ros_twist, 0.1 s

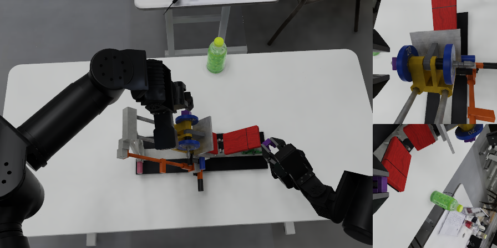R 440 -214 185, 78 31 -55, 52 -81 28, 22. L 545 16 242, 18 -28 -94, 1 96 -28, 32. Camera 154 25 1107, 37 -2 -93, -6 -100 0

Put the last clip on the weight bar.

right_twist: {linear: {x: -0.052, y: 0.267, z: 0.087}, angular: {x: 0.45, y: -0.66, z: -0.46}}
right_gripper: {position: 0.000}
left_twist: {linear: {x: 0.000, y: 0.000, z: 0.000}, angular: {x: 0.00, y: 0.00, z: 0.00}}
left_gripper: {position: 0.033}
